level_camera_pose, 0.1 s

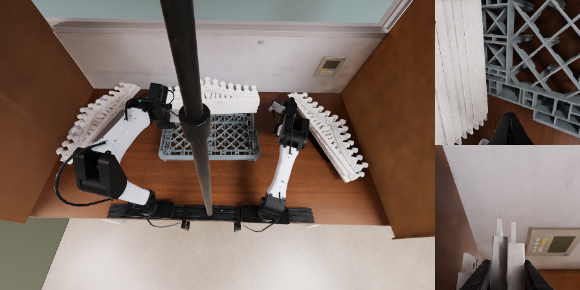R 428 779 752, 40 1 92, 1 -100 1, 25. L -207 661 520, 9 86 51, 4 51 -86, 0. Camera 863, 0 86 50, 100 0 0
R607695438540501592501400501025 L448665380509586551504551414000

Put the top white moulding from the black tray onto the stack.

R606696439538502593501400502005
